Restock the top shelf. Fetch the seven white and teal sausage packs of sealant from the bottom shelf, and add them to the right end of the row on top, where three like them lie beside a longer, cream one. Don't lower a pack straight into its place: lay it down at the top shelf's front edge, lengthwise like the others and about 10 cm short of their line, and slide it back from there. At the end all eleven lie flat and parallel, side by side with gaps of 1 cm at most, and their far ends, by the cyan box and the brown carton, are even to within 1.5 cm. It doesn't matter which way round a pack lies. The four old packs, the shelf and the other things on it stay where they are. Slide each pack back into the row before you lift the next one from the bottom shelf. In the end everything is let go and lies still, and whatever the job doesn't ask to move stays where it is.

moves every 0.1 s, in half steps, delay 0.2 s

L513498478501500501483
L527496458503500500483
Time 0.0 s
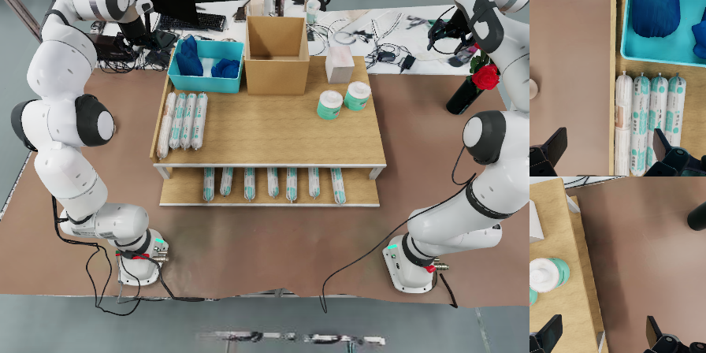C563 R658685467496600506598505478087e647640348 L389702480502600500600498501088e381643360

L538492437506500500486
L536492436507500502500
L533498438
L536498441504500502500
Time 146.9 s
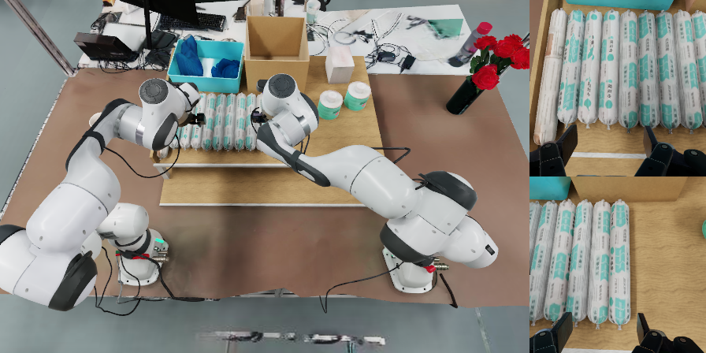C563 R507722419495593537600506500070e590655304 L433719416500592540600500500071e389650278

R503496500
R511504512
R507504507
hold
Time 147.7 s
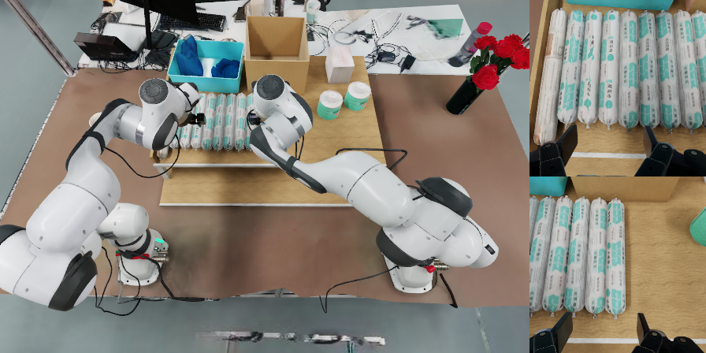C563 R507719416501593537600499499070e589657303 L433719416500592540600500500071e389650278

hold
hold
hold
hold
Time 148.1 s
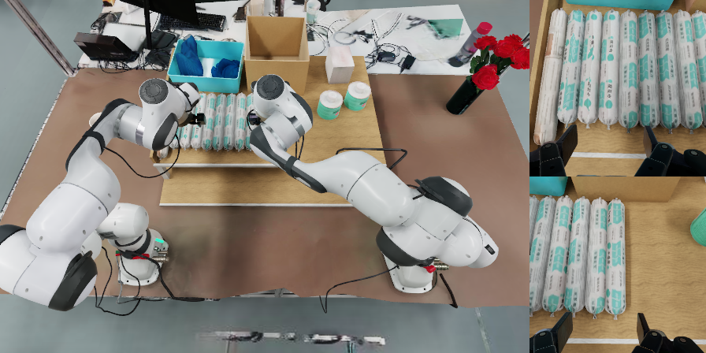C563 R507719416501593537600499499070e589657303 L433719416500592540600500500071e389650278

hold
hold
hold
hold
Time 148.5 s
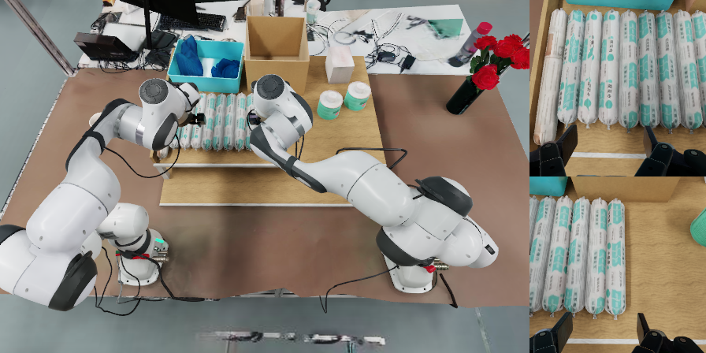C563 R507719416501593537600499499070e589657303 L433719416500592540600500500071e389650278

hold
hold
hold
hold
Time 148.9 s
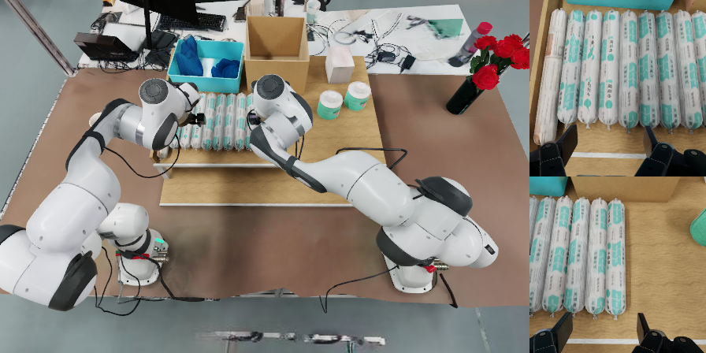C563 R507719416501593537600499499070e589657303 L433719416500592540600500500071e389650278

done
